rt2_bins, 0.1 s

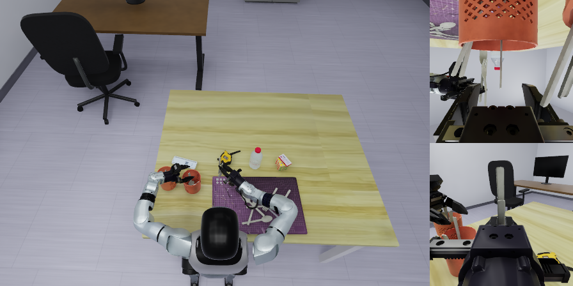R 371 25 199, 64 77 0, 77 -64 1, 9. L 348 171 160, 45 -84 -31, 88 48 -1, 56. Camera -184 20 1184, 57 4 -82, 9 -100 1

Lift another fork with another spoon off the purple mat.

0 128 128 128 128 128 128 255 128 128 128 128 128 128 76
